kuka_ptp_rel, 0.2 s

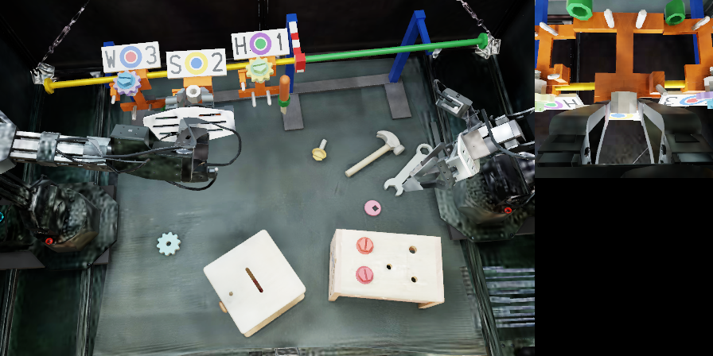R joints 5 -62 51 1 48 60, -29 -241 261, -8 77 -63, -56 49 67, 64. L joints -6 -4 13 57 92 79, 154 143 296, 85 3 -53, -2 100 2, 26. Camera -309 23 1003, 37 -1 -93, -6 -100 -2

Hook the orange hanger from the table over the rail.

L: PTP_REL {A1 0.39, A2 0.24, A3 -0.94, A4 0.01, A5 -0.07, A6 -1.13}
L: GRIP(0.0)
